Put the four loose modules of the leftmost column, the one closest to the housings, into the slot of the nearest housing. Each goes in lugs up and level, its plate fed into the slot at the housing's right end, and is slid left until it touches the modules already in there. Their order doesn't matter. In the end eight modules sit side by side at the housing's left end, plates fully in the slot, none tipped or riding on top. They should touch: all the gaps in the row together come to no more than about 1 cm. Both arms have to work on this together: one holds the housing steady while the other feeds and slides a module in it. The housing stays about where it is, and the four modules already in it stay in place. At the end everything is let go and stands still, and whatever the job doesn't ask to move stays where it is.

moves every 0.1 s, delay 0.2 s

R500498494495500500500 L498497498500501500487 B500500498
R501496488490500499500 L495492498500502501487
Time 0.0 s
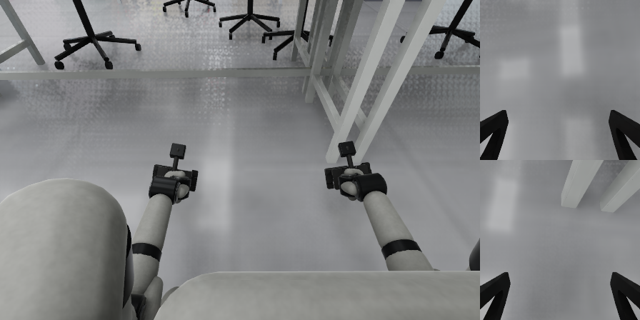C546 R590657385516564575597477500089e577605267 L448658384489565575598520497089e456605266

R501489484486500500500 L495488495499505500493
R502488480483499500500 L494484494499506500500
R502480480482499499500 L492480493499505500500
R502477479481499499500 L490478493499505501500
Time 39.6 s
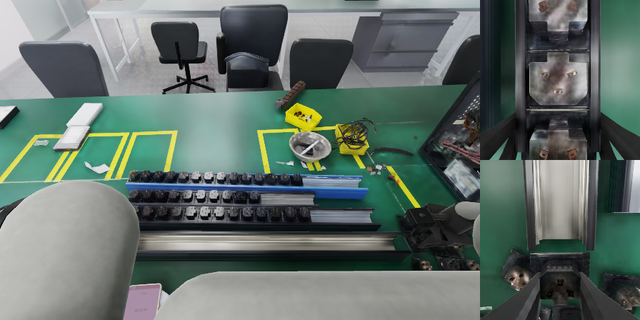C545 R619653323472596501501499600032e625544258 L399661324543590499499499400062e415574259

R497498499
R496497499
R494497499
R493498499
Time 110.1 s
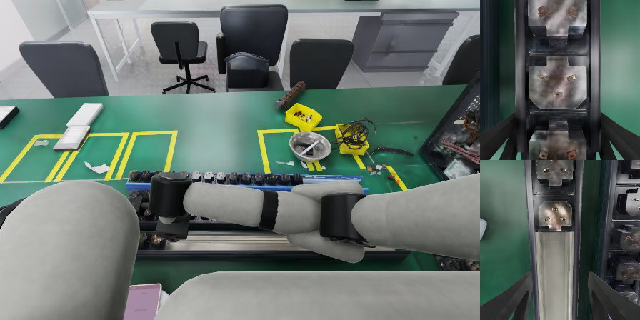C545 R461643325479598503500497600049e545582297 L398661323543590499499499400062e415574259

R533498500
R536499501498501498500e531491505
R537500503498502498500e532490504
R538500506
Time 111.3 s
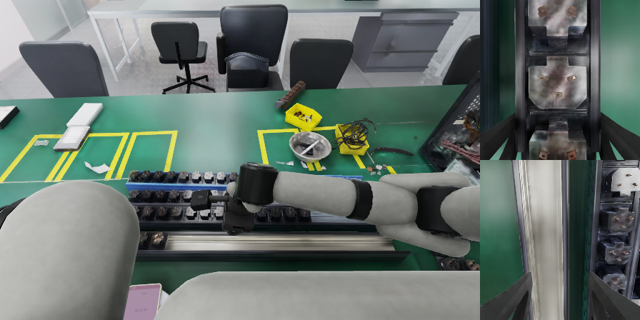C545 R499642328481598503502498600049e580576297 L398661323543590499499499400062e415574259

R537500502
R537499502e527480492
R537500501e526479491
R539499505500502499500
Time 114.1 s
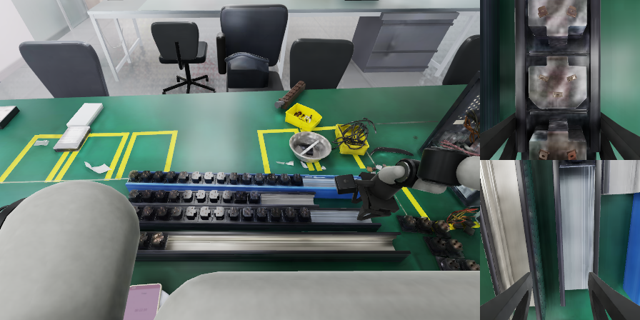C545 R582642340481598504506497600049e620543269 L398661323543590499499499400062e415574259

R531500499
R525499499
R529501498498503499500
R529501499
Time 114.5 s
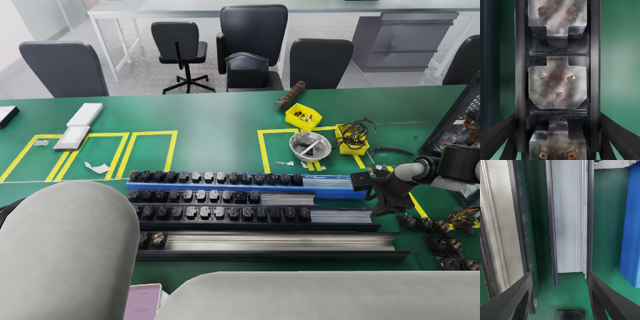C545 R591642341480598504506497600049e620541268 L398661323543590499499499400062e415574259

R525500500
R527500498
R529500499
R525500500
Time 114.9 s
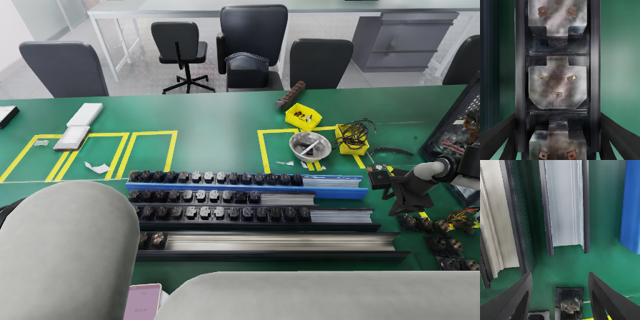C545 R603642342482598504508497600049e621540267 L398661323543590499499499400062e415574259

R525500499498502500500
R527500500
R535502501
R531504500499502500500
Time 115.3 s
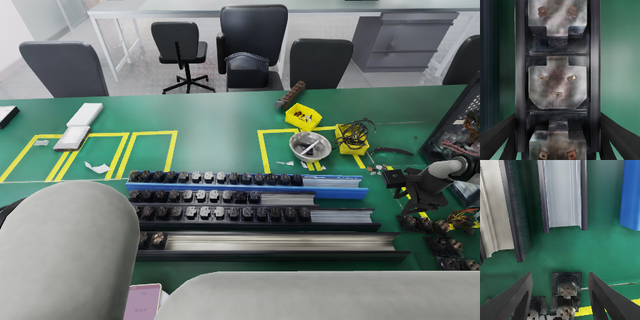C545 R614642343481598504508498600049e621541267 L398661323543590499499499400062e415574259

R522510500
R520514499
R514518498
R509519497
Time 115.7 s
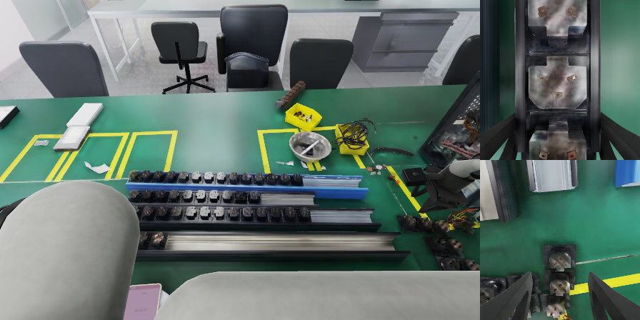C545 R627644345482598505510497599049e621544268 L398661323543590499499499400062e415574259

R504517498
R502510498
R501508498
R501507499
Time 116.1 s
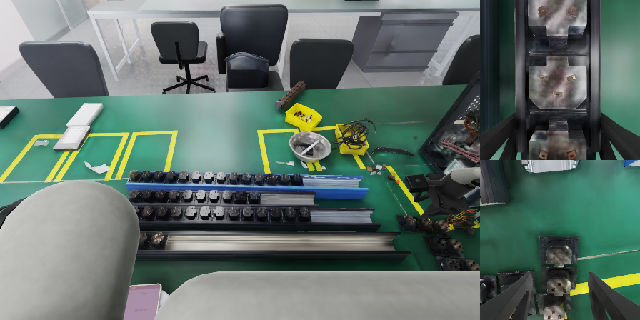C545 R631650345482598504510497599049e620550270 L398661323543590499499499400062e415574259

R502508498
R501509497
R501506498
R501506498
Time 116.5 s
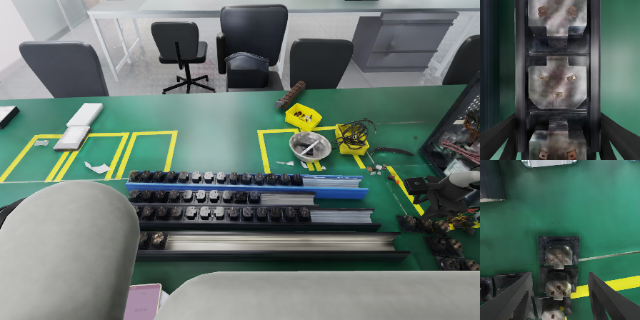C545 R632653345482598504510497599049e619553271 L398661323543590499499499400062e415574259

R501506499
R500506498
R499503497
R499501498
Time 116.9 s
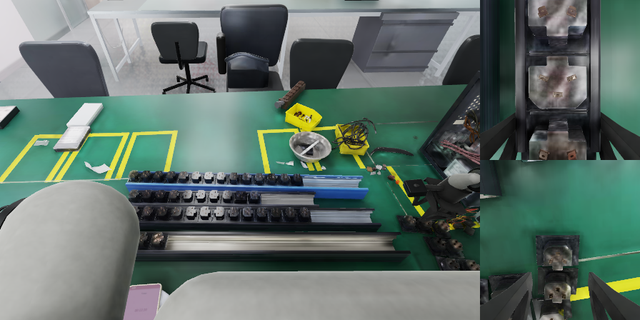C545 R632655345482598505510497599049e618555272 L398661323543590499499499400062e415574259

hold
hold
R500500498
hold
hold
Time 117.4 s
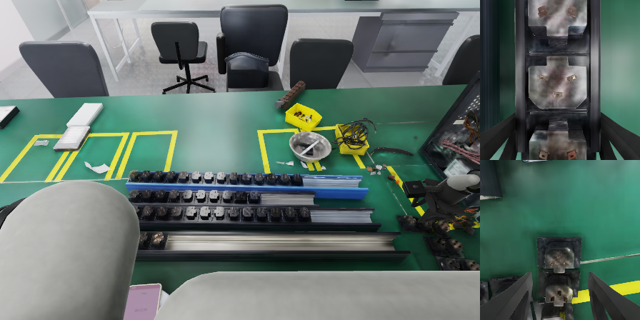C545 R632656345481598504510498599049e618556272 L398661323543590499499499400062e415574259

hold
R499505500
R498512500
R497516499
R496516500
R498512501
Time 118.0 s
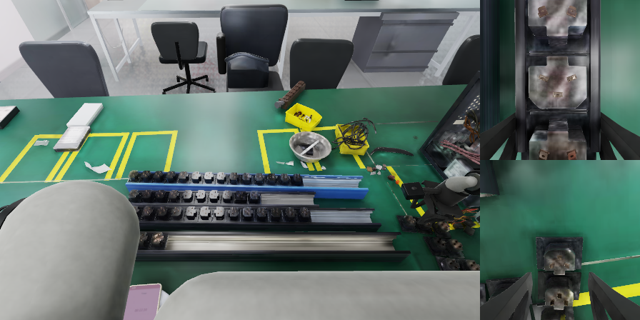C545 R632659345482598503510498599049e617558273 L398661323543590499499499400062e415574259

R498507502
R499506501
R499506502
R500507501
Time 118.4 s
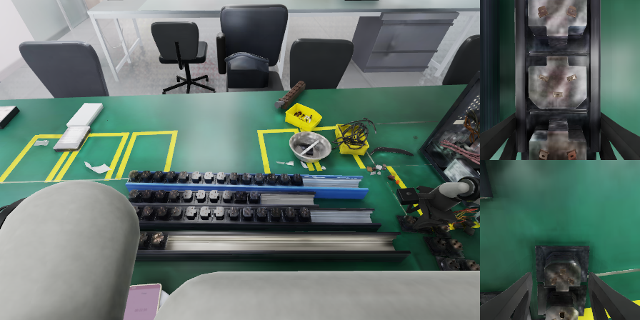C545 R632663344481598503510499599049e615562274 L398661323543590499499499400062e415574259

R499505501
R499504501
R499504501
hold
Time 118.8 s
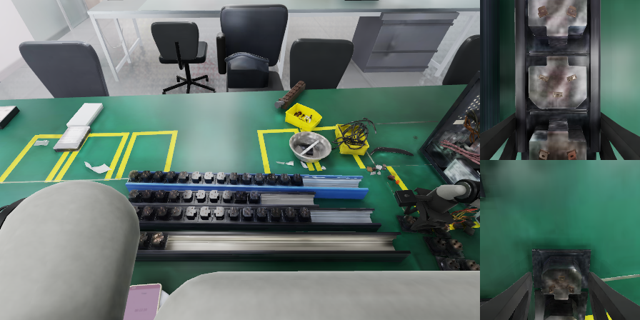C545 R632666345481598503510499599049e614564275 L398661323543590499499499400062e415574259

hold
hold
R501498501
R501498501
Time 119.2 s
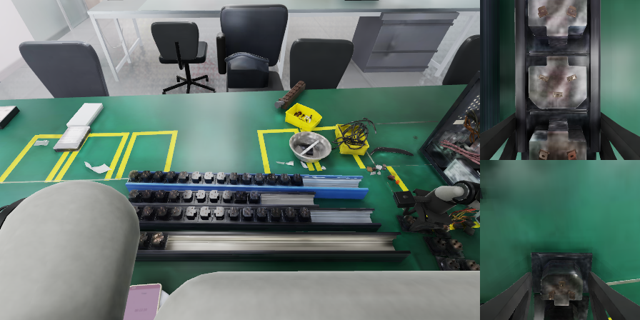C545 R631667345481598503510499599049e614565276 L398661323543590499499499400062e415574259

R501498501
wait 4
R500499500500501500460
R500499500500501500460
R500499500500501500465
R500499500500500500470
R500499500500500500470
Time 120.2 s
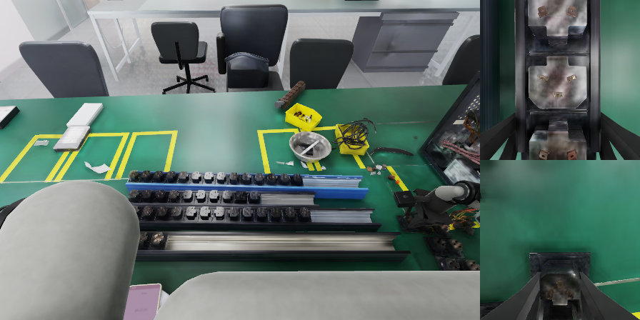C545 R632667345481598503510499599032e614565276 L398661323543590499499499400062e415574259

R499499500500500500470
R499494500
R500490500
R501481500
R503475500
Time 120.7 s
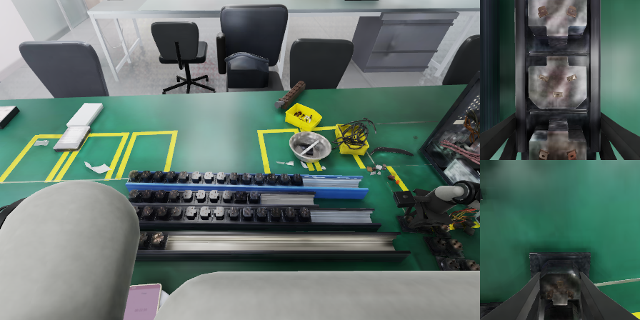C545 R631667344481598503510499599032e614564275 L398661323543590499499499400062e415574259

R504474498
R503478493500499499490
R499488484500498499490
R496494479500497500490
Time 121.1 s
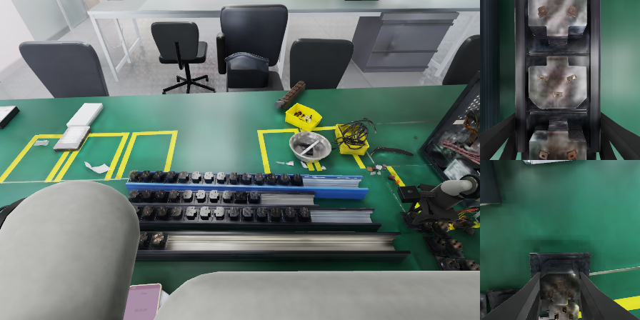C545 R630659343481598503510499600032e618558272 L398661323543590499499499400062e415574259

R495496476500497500490
R497496474500497500490
R498498481
R499498485499499500490
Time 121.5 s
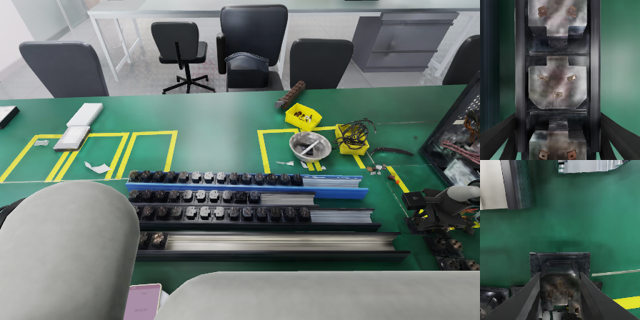C545 R628657336481598503505498600032e620551268 L398661323543590499499499400062e415574259

R496497485500498500490
R495497484
R498498486500498500490
R500498493
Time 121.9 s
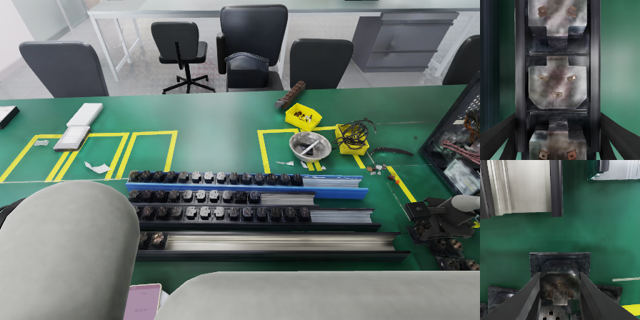C545 R626657329481598502502499600032e622547265 L398661323543590499499499400062e415574259

R498498494
R494497494
R494496494
R497496495
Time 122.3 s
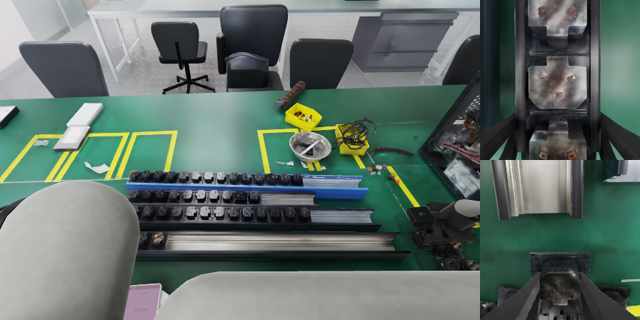C545 R626657326481598502501498600032e622544263 L398661323543590499499499400062e415574259

R497496496
R495495498
R497495501
R500495502
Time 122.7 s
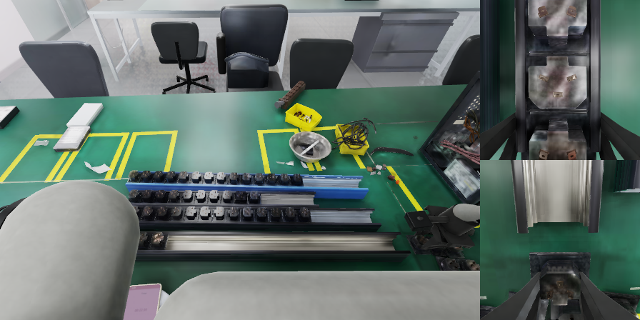C545 R623657324481598501501499600032e622543263 L398661323543590499499499400062e415574259

R502496501
R501497501
R501497501
R501497501
R500497501
R500498500
hold
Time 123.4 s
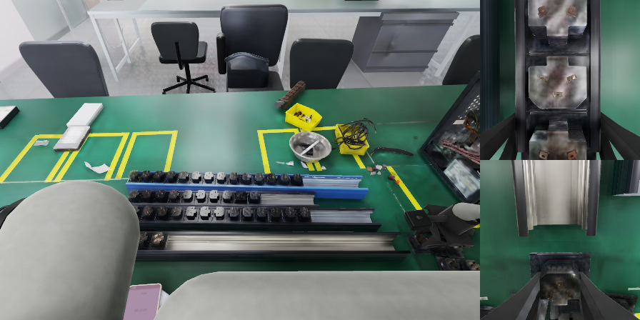C545 R623656324481598501501499600032e622542262 L398661323543590499499499400062e415574259

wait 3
R498498500
R496498500
R494497500
R494496501
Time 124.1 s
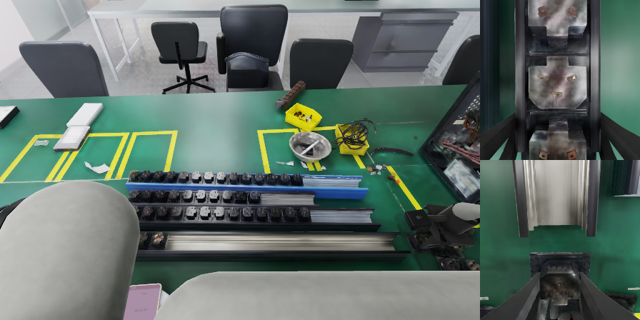C545 R622656324481598501501499600032e622542262 L398661323543590499499499400062e415574259

R495496501
R496496501
R497497500
hold
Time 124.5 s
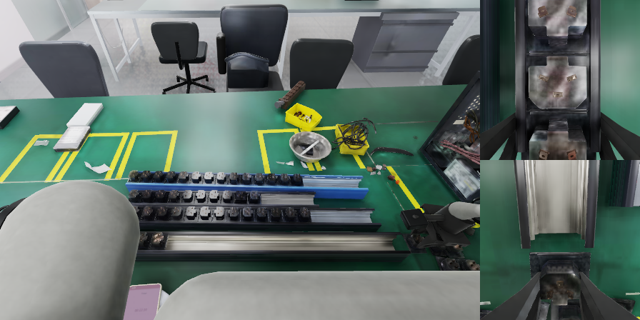C545 R620655324481598501501499600032e622541262 L398661323543590499499499400062e415574259

hold
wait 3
R499498500
R498498500
R496498500
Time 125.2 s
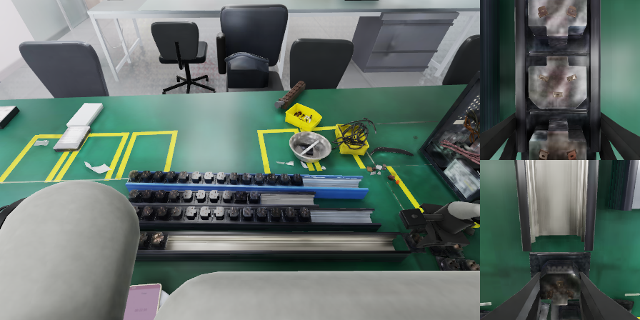C545 R619654324481598501501499600032e622540262 L398661323543590499499499400062e415574259

R496498500
R497497500
R496497500
R495498500
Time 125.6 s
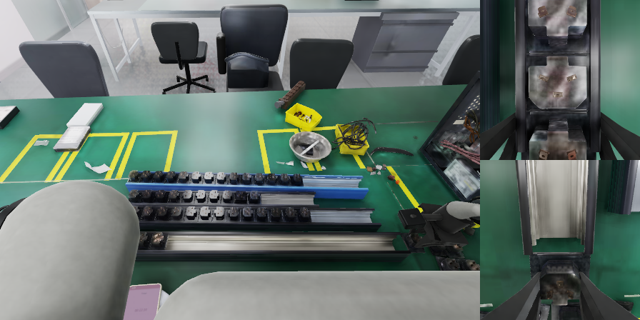C545 R618654324481598501501499600031e622540262 L398661323543590499499499400062e415574259

R497499500
hold
hold
hold
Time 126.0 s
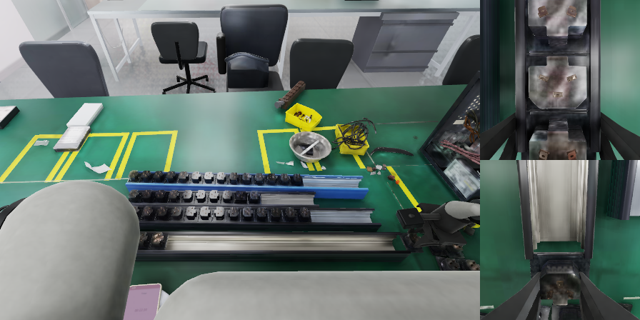C545 R617654324481598501501499600031e622539262 L398661323543590499499499400062e415574259

R494499500500499500508
R489499500
R480499501
R476499501
R470499501
R467498502
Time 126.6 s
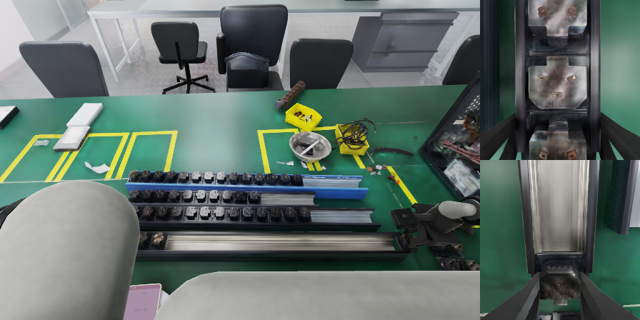C545 R612654323481598501501499600032e622539262 L398661323543590499499499400062e415574259

R464499503
R462499503
R464499503
R465498503
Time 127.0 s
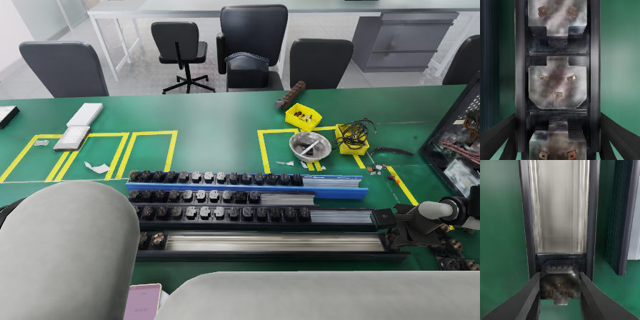C545 R600654323481598500502500600032e622539262 L398661323543590499499499400062e415574259

R464499503
R463498503
R464499503
R465499504
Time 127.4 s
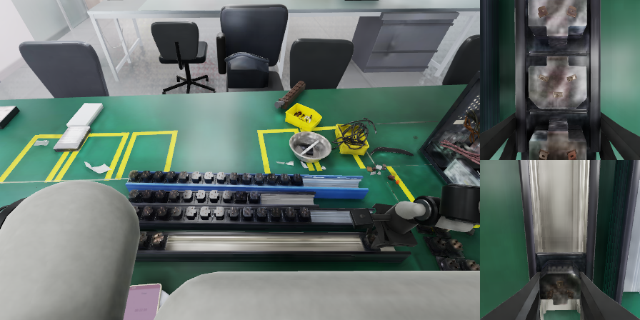C545 R587654323481598500502500600032e621542264 L398661323543590499499499400062e415574259

R464498503
R463498502
R463498503
R463498504
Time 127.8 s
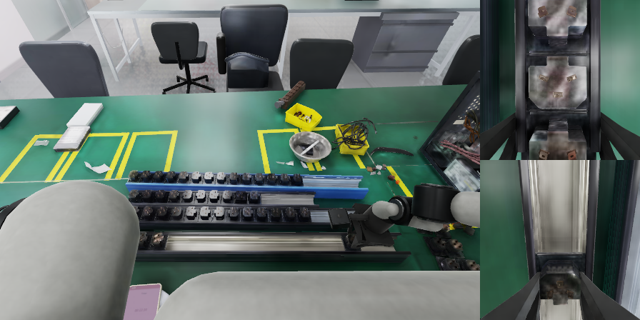C545 R575654323481598500502500600032e620546266 L398661323543590499499499400062e415574259

R462498503
R462498502
R460498502
R461498502e489524511
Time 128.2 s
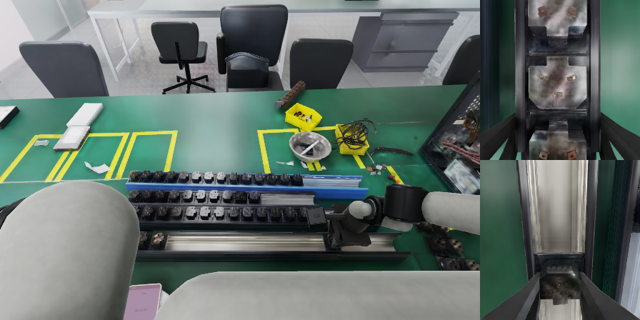C545 R562654323482598501502500600032e617553270 L398661323543590499499499400062e415574259

R460497502
R458497501
R459498501
R461498501
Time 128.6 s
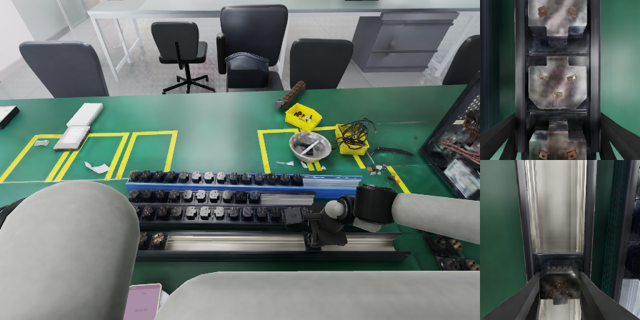C545 R548654324482598501502499600032e613561274 L398661323543590499499499400062e415574259

R462498502
R463497503
R464497503
R465497502
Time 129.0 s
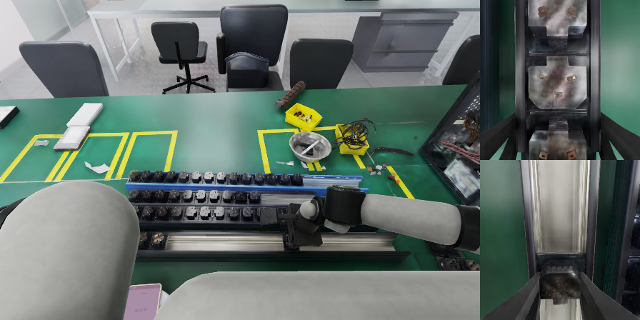C545 R534654323481598501501499600032e606568280 L398661323543590499499499400062e415574259

R465497502
R465497502
R465497502
R466497502
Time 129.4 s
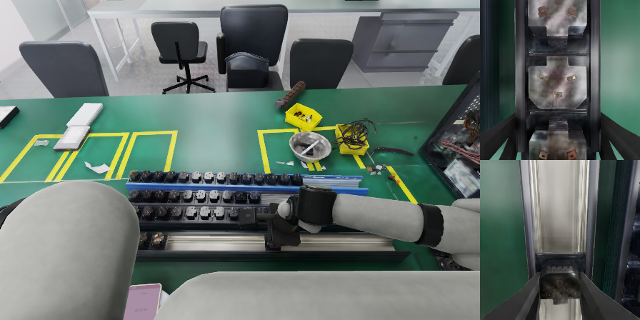C545 R522653323481598501501499600032e598574285 L398661323543590499499499400062e415574259

R466497501
R466497501
R466497501
R465497501
